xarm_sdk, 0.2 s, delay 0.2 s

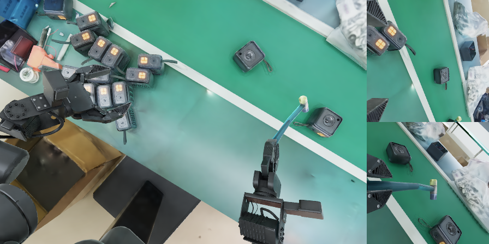R 443 -118 154, 82 27 -51, -10 -81 -58, 21. L 263 329 221, 78 -22 -59, -26 -97 2, 108. Camera 296 127 749, 1 2 -100, 69 -72 -1
right.set_servo_cartesian([443.2, -117.6, 153.5, -131.0, -39.4, -42.8])
right.set_gripper_position(165)
left.set_servo_cartesian([262.8, 328.9, 221.3, 178.1, -54.0, -13.5])
left.set_gripper_position(850)

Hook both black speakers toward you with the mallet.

right.set_servo_cartesian([414.5, -166.0, 127.4, -138.2, -48.1, -34.5])
right.set_gripper_position(0)
